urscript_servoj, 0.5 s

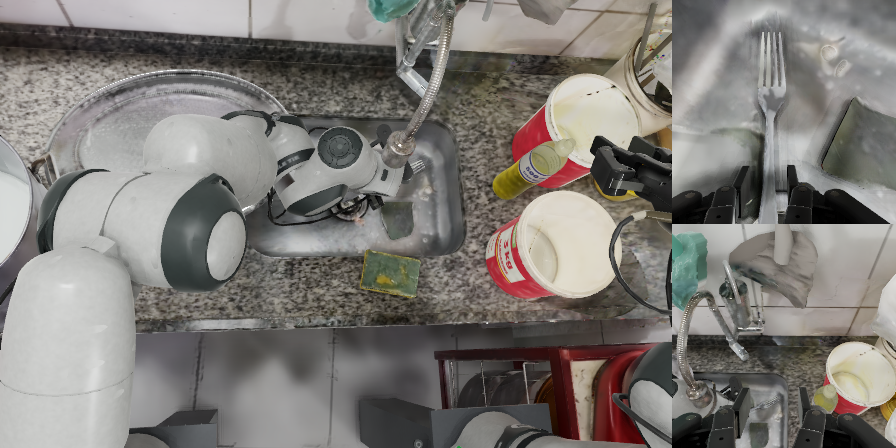R joints 5 -66 -2 -163 -7 143 7, 396 -289 594, 72 1 -69, 1 -100 0, 45. L joints -6 68 -28 -95 51 170 1, 542 -137 14, 13 -36 -92, -92 -40 2, 34. Camera 181 123 1084, 24 -16 -96, -4 -99 16
servoj([0.0900, -1.1464, -0.0365, -2.8517, -0.1211, 2.5029, 0.1142]) # right
rq_move(127) # right
servoj([-0.1133, 1.1808, -0.4800, -1.6592, 0.8912, 2.9744, 0.0230]) # left
rq_move(157) # left

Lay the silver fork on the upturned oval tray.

rq_move(128) # right
servoj([-0.1127, 1.1855, -0.4798, -1.6571, 0.8806, 2.9728, 0.0300]) # left
rq_move(254) # left
